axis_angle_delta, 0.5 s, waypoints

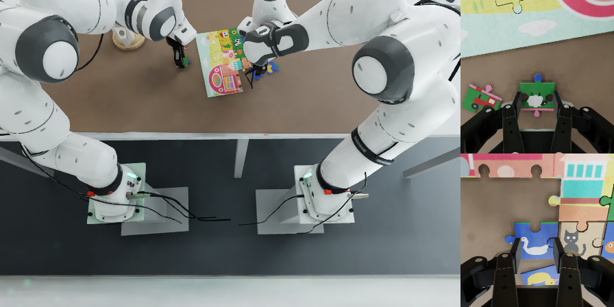R 424 -148 22, 1 0 -100, 98 19 1, 39. L 466 157 17, -1 0 -100, -100 -3 1, 49. Camera -250 -27 913, 33 -1 -94, 0 -100 1

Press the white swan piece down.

right position: 0.1 0.1 -0.6; rotation: -0.06 0.82 0.57 0.9; gripper: 2.6
left position: 0.0 0.0 1.7; rotation: -0.17 -0.99 -0.04 0.5; gripper: 4.1
